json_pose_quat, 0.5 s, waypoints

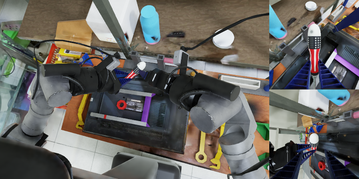R 376 -59 256, 46 73 -51, 6 -59 -80, 56. L 373 17 205, 40 -60 -69, -79 -61 7, 19. Camera 179 -173 854, 22 23 -95, 18 -96 -20
{"right": {"position": [0.376, -0.059, 0.256], "rotation": [0.443, -0.864, 0.081, -0.225], "gripper": 0.056}, "left": {"position": [0.373, 0.017, 0.205], "rotation": [0.201, 0.832, -0.392, 0.337], "gripper": 0.019}}

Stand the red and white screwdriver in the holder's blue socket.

{"right": {"position": [0.376, -0.058, 0.256]}, "left": {"position": [0.375, 0.011, 0.207], "rotation": [0.199, 0.828, -0.397, 0.343], "gripper": 0.000}}
